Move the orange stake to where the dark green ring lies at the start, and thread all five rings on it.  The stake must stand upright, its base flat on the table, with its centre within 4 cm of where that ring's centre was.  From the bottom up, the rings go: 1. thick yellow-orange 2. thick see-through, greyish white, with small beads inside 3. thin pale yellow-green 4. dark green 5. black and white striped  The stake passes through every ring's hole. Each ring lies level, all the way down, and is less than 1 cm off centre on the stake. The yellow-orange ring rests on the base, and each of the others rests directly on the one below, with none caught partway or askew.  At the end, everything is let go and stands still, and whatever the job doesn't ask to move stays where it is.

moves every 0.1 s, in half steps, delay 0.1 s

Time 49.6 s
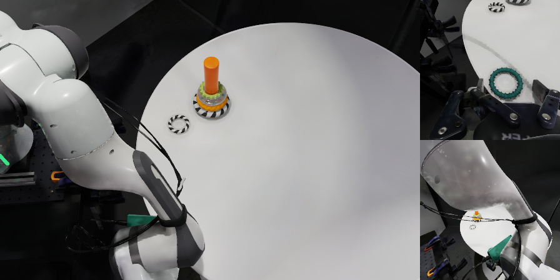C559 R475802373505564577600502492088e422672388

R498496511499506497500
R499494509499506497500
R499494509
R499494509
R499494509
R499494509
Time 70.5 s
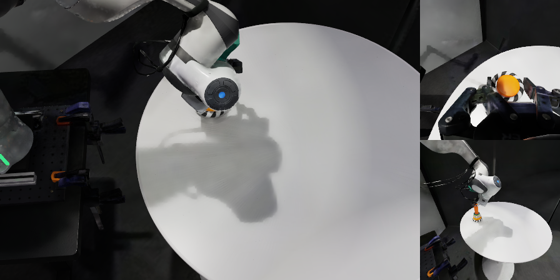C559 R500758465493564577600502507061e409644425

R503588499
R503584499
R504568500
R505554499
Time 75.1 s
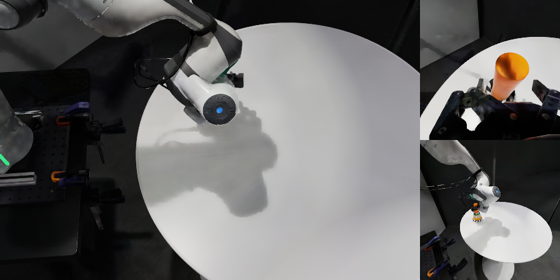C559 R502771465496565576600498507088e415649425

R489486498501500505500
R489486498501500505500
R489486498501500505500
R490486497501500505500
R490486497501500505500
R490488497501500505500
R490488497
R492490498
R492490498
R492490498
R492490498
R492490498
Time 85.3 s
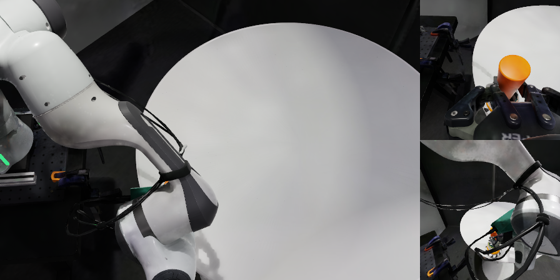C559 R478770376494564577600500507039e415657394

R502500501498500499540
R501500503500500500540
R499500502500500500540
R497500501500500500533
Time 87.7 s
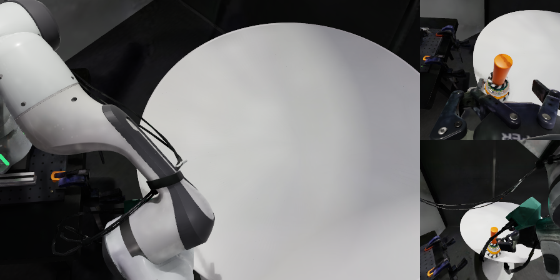C559 R480754362497565576600498505088e412658390

R496492475501496505500
R494496483501496505500
R494498487500496507500
R493498489500496507500
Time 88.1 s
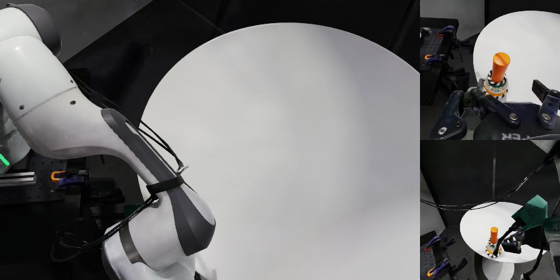C559 R481753359497565576600497506088e412659388

R493496489501496505500
R492496491501498505500
R492496491501498505500
R492496491501498505500
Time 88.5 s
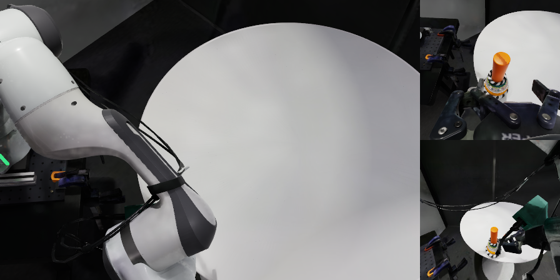C559 R481753359497565576600498506088e412660388

R492496491501498505500
R492496491501498505500
R492496491501498505500
R494498490
R498500492
R500500496
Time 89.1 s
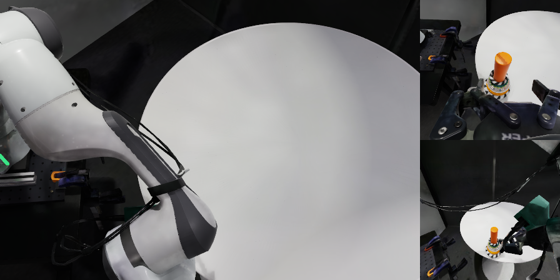C559 R480752358495564576600500506088e413660388

hold
hold
hold
hold
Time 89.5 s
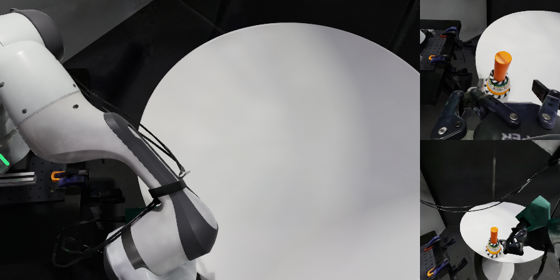C559 R480753358495564577600500507088e413661387

hold
hold
hold
hold
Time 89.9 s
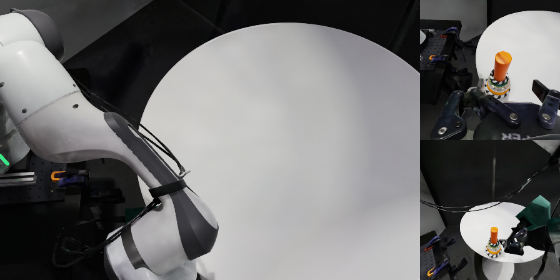C559 R480752358495564576600500507088e413661387

hold
hold
hold
hold
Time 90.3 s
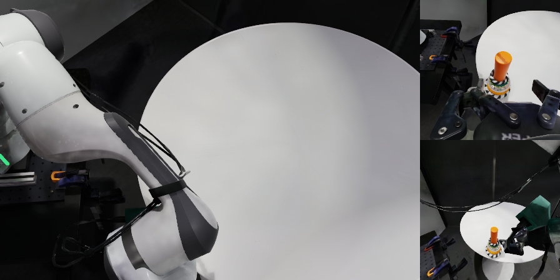C559 R480752358495564576600500507088e413661387

hold
hold
hold
hold
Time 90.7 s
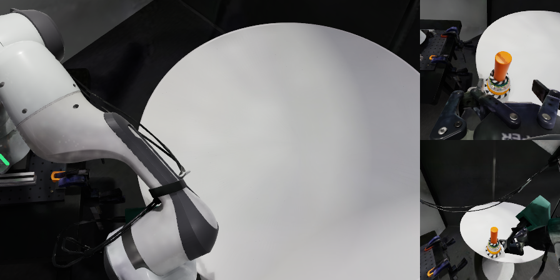C559 R480752358495564576600500507088e413661387

done
